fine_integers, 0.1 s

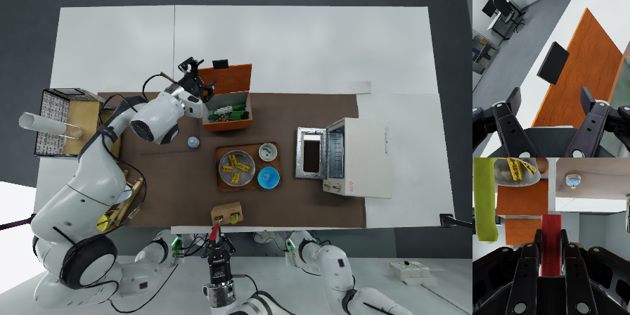R 199 63 250, 90 17 -40, -19 98 -1, 22. L 814 91 338, 79 -43 -43, -60 -48 -64, 76. Camera 435 -17 874, 9 0 -100, 0 -100 0
19868,6298,25029,-1944,19696,1139,2184,81439,9086,33818,-20294,15151,-15891,7563

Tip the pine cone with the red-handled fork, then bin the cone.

20157,6921,23749,-1832,19591,1118,29,81441,9087,33825,-20302,15155,-15907,7638
